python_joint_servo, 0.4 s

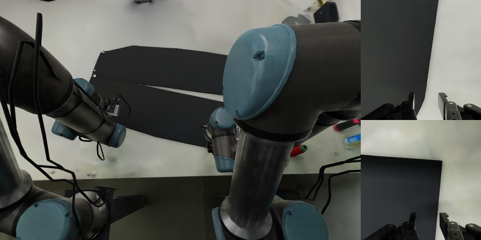R joints 96 -54 151 -187 -90 -79, 292 -138 53, 0 0 -100, -100 9 0, 40. L joints 72 -54 142 -178 -90 -98, 385 321 47, 0 1 -100, -99 16 1, 40. Camera 82 2 948, 32 -1 -95, 1 -100 2
right.servo_j([1.673, -0.946, 2.629, -3.260, -1.572, -1.377])
right.gripper.move(0.040)
left.servo_j([1.264, -0.935, 2.480, -3.114, -1.567, -1.708])
left.gripper.move(0.040)

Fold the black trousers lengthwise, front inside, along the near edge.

right.servo_j([1.689, -0.912, 2.639, -3.303, -1.574, -1.330])
left.servo_j([1.280, -0.920, 2.474, -3.126, -1.575, -1.701])
